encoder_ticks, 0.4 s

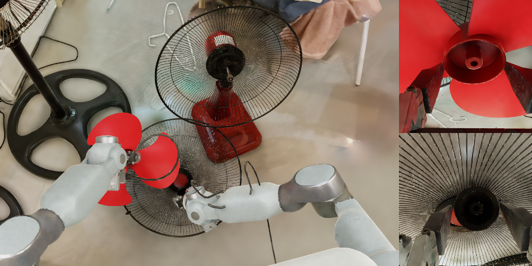R joints -12 84 -78 62 -74 8 -46, 481 73 36, 45 13 -88, -26 97 0, 55. L joints -11 -49 80 -71 72 -32 20, 610 234 176, 36 -10 -93, 25 97 0, 64. Camera 81 118 1433, 40 -10 -91, -25 -97 0
1906,3005,1166,2759,1209,2136,1530,55,1920,1491,2960,1235,2866,1688,2276,64

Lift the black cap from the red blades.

1904,3006,1169,2758,1211,2134,1527,0,1920,1491,2960,1235,2866,1688,2276,23
